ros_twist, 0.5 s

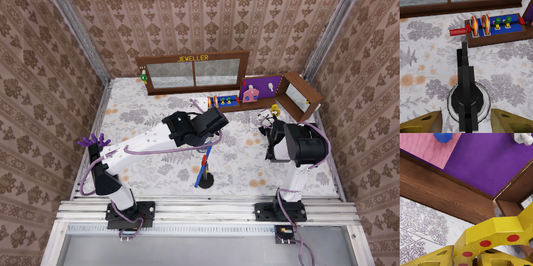R 429 -306 71, 96 -2 -27, 13 -85 52, 15. L 270 12 279, 74 -2 -67, -3 -100 1, 34. Camera -172 -22 947, 50 4 -86, 2 -100 -4

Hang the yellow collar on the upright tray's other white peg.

right_twist: {linear: {x: 0.053, y: -0.005, z: -0.015}, angular: {x: 0.02, y: -0.02, z: -0.03}}
right_gripper: {position: 0.000}
left_twist: {linear: {x: 0.000, y: 0.001, z: -0.001}, angular: {x: 0.00, y: 0.00, z: 0.01}}
left_gripper: {position: 0.034}
